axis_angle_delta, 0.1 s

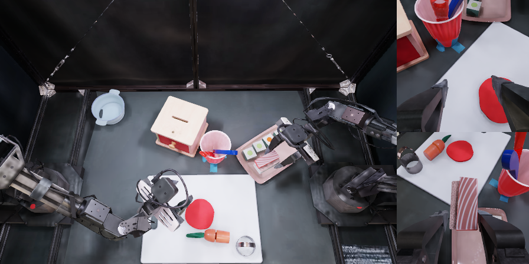R 75 -233 141, -35 61 -71, 86 51 2, 34. L -21 35 142, 56 -61 -56, -74 -67 -2, 50. Camera -230 -25 937, 45 2 -89, 0 -100 -2

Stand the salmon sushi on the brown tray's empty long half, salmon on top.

right position: 2.0 -1.9 -1.5; rotation: -0.38 0.91 0.16 1.1; gripper: 0.0
left position: 1.6 2.6 -1.2; rotation: -0.22 -0.66 0.72 5.4; gripper: 5.0
